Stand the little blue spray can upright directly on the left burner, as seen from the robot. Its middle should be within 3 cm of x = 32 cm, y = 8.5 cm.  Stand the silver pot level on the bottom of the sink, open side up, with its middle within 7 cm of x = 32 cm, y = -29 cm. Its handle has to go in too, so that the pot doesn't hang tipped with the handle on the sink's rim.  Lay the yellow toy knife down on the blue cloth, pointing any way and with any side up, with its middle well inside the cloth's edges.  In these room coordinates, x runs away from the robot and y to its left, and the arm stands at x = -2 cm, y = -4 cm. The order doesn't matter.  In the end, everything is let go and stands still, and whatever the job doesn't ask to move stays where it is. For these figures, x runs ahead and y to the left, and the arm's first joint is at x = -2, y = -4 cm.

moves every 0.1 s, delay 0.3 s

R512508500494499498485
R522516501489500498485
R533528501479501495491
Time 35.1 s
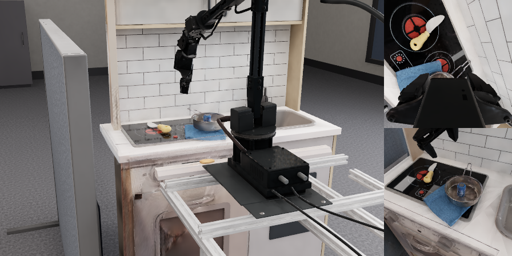C517 R497563552489592539488537408051

R540535502473500492500
R530535504478502494500
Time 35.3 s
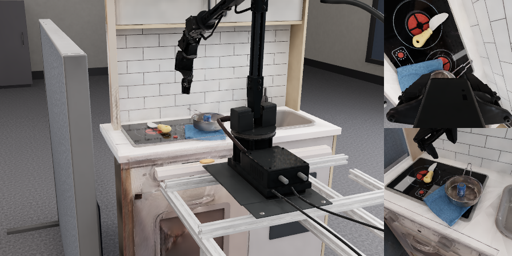C517 R499564551490593534493534406041

R517533504485503497500
R506519502492501499500
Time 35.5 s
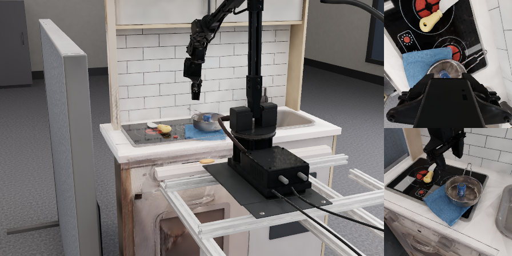C517 R506570550496598518496518402037

R501507501497502501500
R499500502500502502500
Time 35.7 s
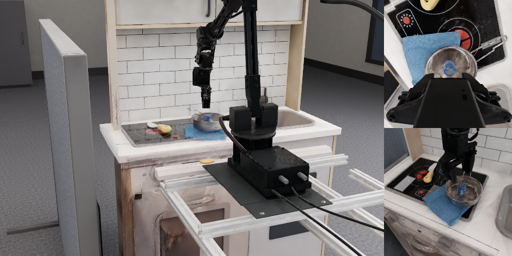C517 R512577551501600504496504400037

R499500503501502502500
R499499502
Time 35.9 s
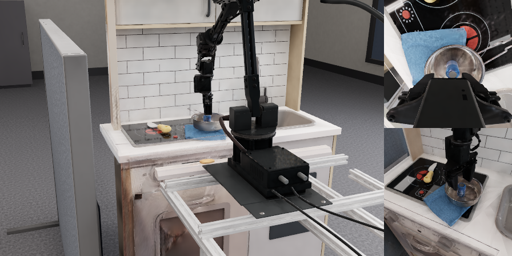C517 R513580550503600499497499400037

R498499503
R499500503
hold
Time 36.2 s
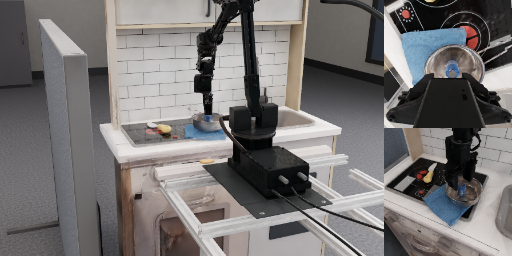C517 R513580550503600498497499400037

hold
hold
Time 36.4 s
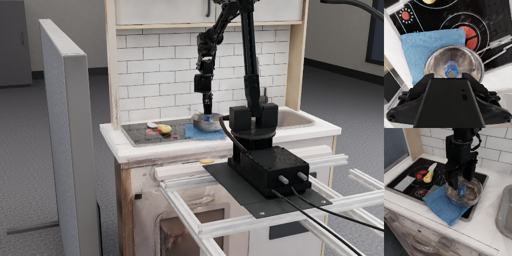C517 R512580551502600499496499400037

hold
R500511499
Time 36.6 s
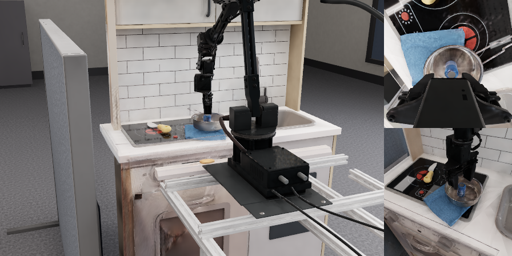C517 R512580551502600499495499400037

R500521500
R500522499
R501520496
R500511497499500500473
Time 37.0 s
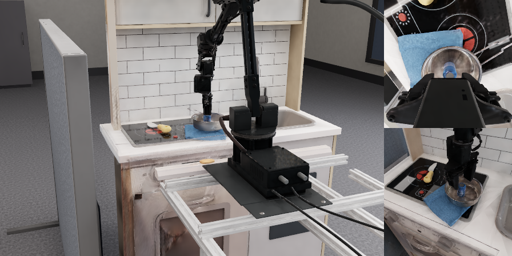C517 R512582552501600500495500400037

R500506496499500500473
R500502498499499500484
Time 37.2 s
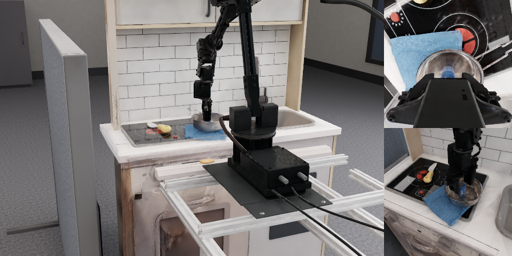C517 R512586552501600500495500400037

R500502498499499500489
R500501498500500500489
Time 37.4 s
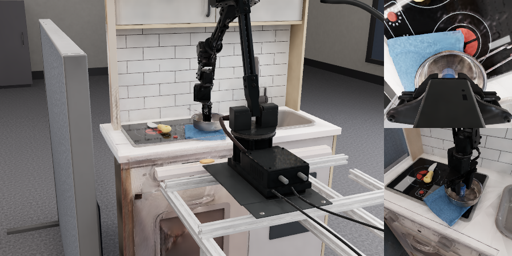C517 R512587552501600500494500400023

R500502498500500499489
R500488498
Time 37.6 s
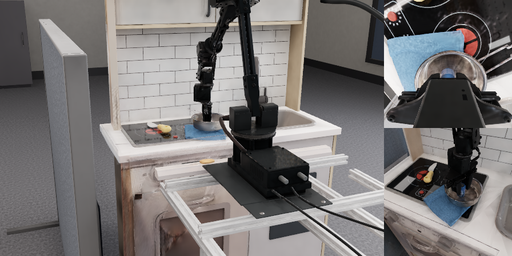C517 R512587552501600500495500400021

R501475498
R500465499
R499459502
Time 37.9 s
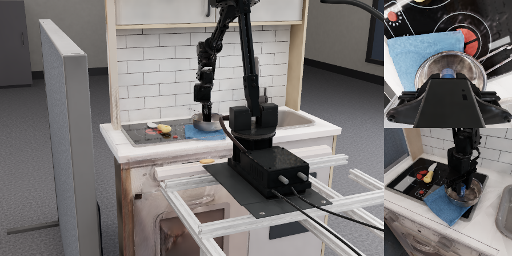C517 R512587552501600499495499400021

R499472504
R500487504
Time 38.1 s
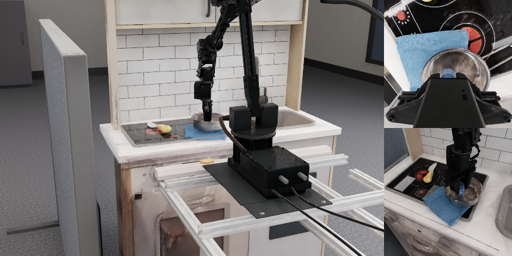C517 R512584550501600496495496400021

R501495502
R501496502
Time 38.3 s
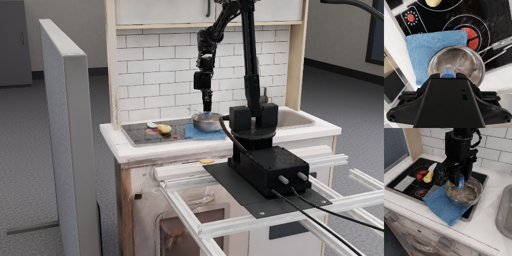C517 R512577550501600497496497400021

R500496502
R501496502
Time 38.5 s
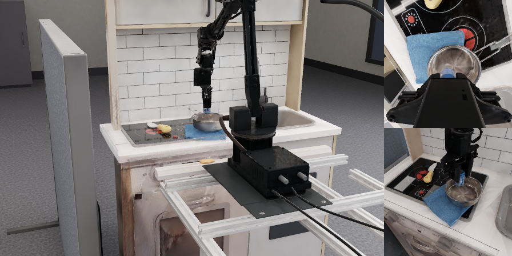C517 R512576550500600498496498400021

R500496502
R500497501
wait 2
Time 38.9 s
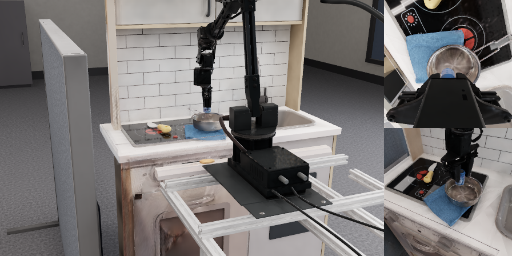C517 R512576551501600498495498400021

hold
hold
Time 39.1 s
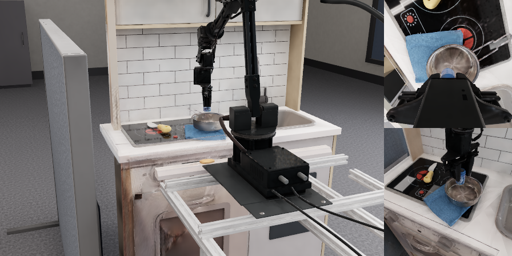C517 R512575551501600499495499400021

R487502498500502500490
R474504496500504500490
R455508493500506500490
R442511490499508500490
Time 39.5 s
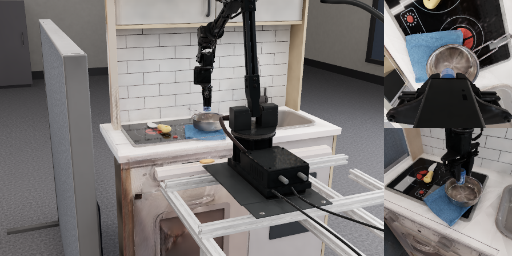C517 R512575551501600499495499400021

R436514489499509500490
R435514489500509500490
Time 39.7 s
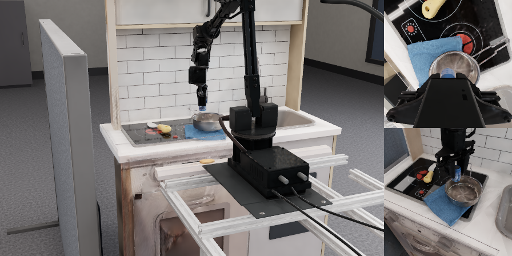C517 R506575550501600499487499401021

R441518489500507500490
R447523490499506500490
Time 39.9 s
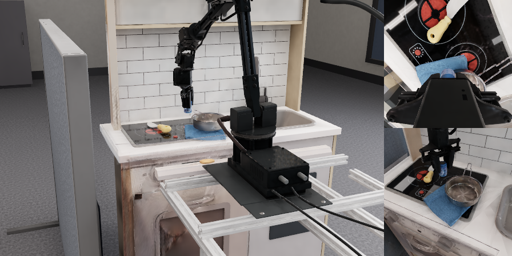C517 R495576548501600499478499402021

R466527493499504500490
R480530495
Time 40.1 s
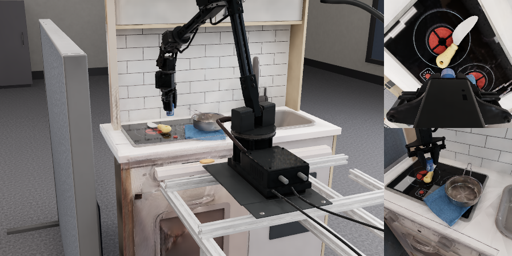C517 R486578547501600499471499404021

R492525496
R497518498
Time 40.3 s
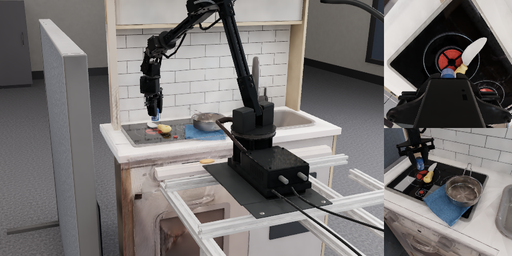C517 R476581545501600499466499406021

R498510498499500500516
R498506499499500500516
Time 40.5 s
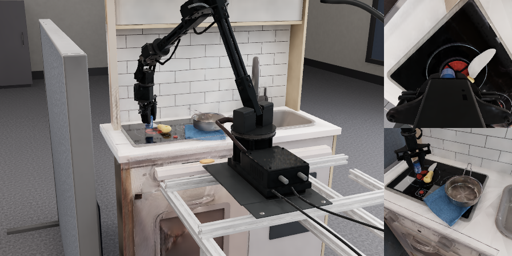C517 R471587545501600499466500406021

R498504499500500500512
R499504498
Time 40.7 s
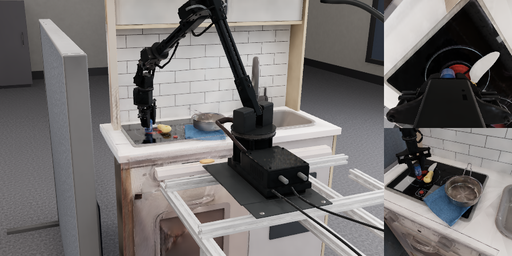C517 R471589545501600499466500406022

R499504498
R499504499
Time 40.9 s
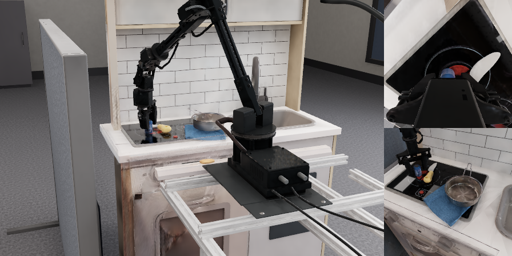C517 R471589545501600499466500406035

R500504498
R500502498
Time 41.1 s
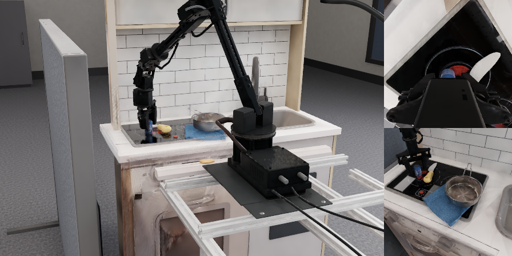C517 R471589545501600499465500406035

hold
hold
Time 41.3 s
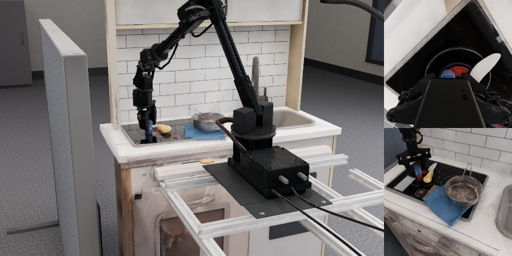C517 R471590545501600500466500406035

hold
R500486500500500500510
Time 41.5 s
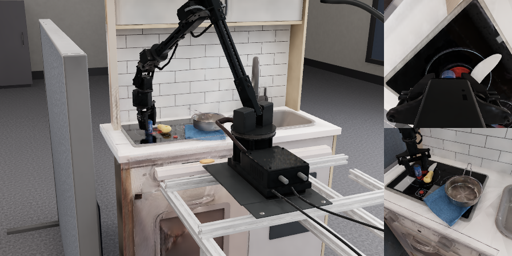C517 R470590545501600500466500406035

R501472501500500500510
R509462506500504500506
R514457513502508502500
R530469522502515501500
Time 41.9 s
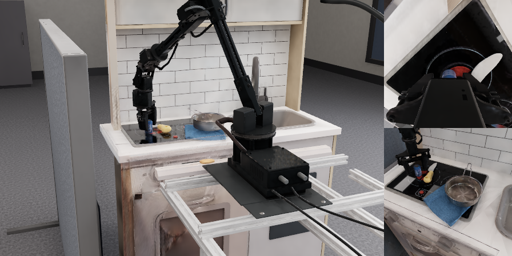C517 R471589544502600498466499406042

R543480531502521501500
R554489536501526500500
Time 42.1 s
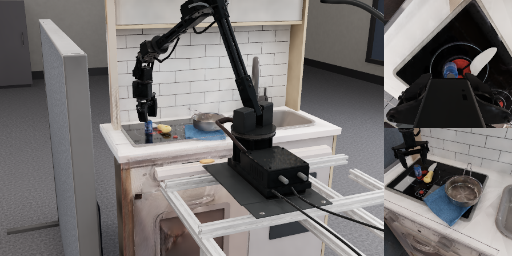C517 R472582544502600498464498407045

R559495537500530500500
R555500533500527499500
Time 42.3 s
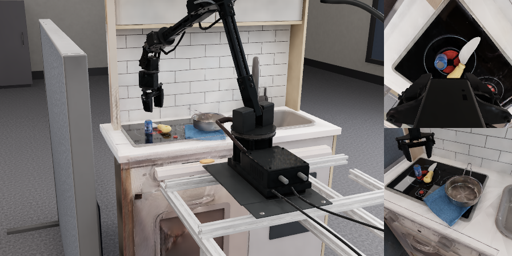C517 R475577547501600498458499409045

R550503531500523499500
R535512521500515499500
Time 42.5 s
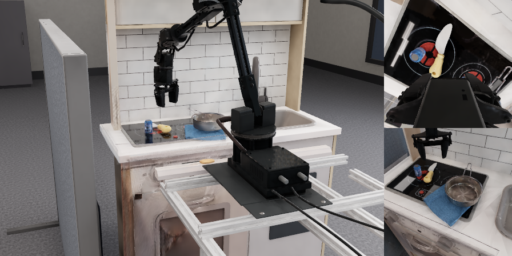C517 R486576555500600499439499421045

R524520513500511499500
R512513506500506500500
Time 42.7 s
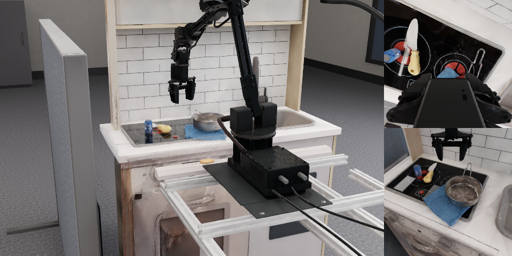C517 R496575562500600500426500433045

R506505501
R503501499
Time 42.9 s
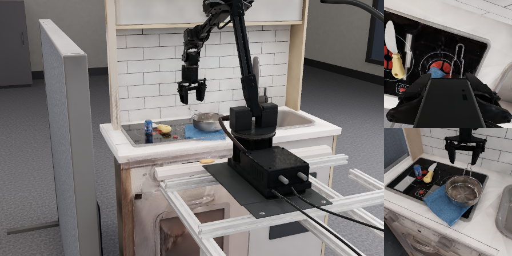C517 R502578566500600499419500441045

R503501499
R503500500
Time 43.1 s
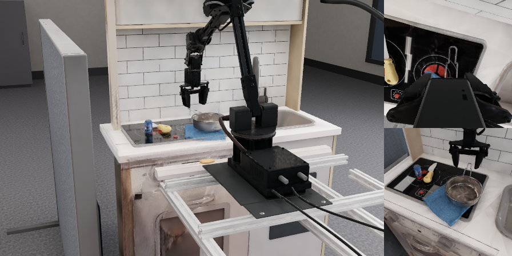C517 R503580567500600500418500443045

R503500500
hold
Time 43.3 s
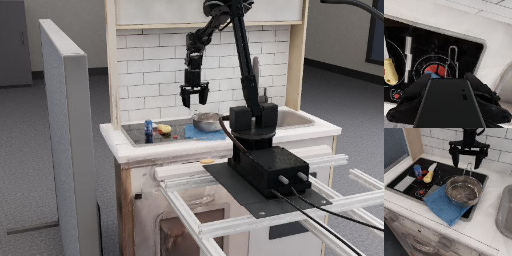C517 R503580567500600500418500443045

hold
hold
hold
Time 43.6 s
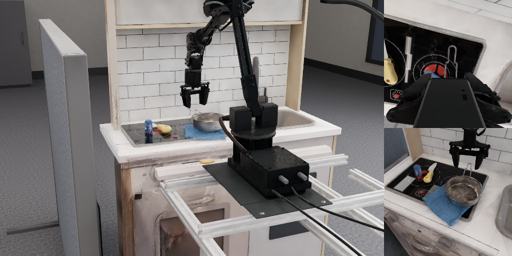C517 R504580567500600500418500443045

hold
R500510500
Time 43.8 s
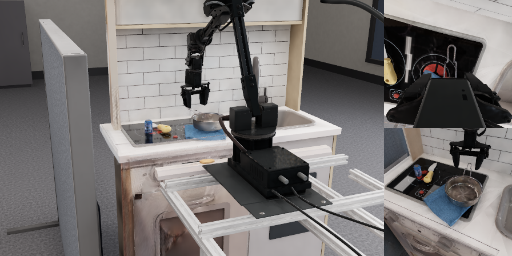C517 R504580567500600499417500444045

R502521500
R501522499
R501520498
R500510499499500499465
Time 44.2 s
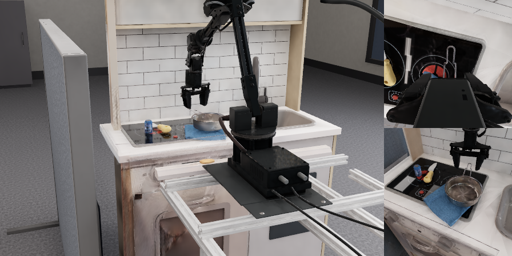C517 R504582567500600501417500444045

R500505500499500499465
R499502500499499500477
